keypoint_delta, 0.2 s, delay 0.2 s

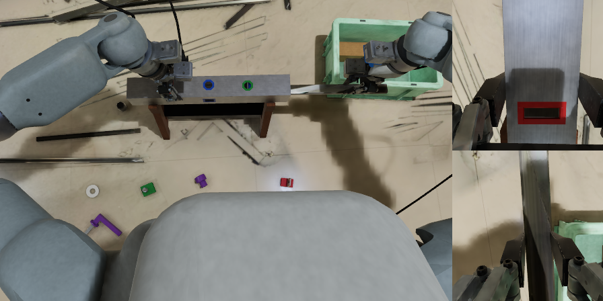R 332 940 327, -24 97 -1, 0 1 100, 25. L -125 928 321, 26 97 1, 2 0 -100, 59. Camera 1196, 0 99 16, 100 0 0

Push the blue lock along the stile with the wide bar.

R432500498499499523498499472 L500500500499500541501500459
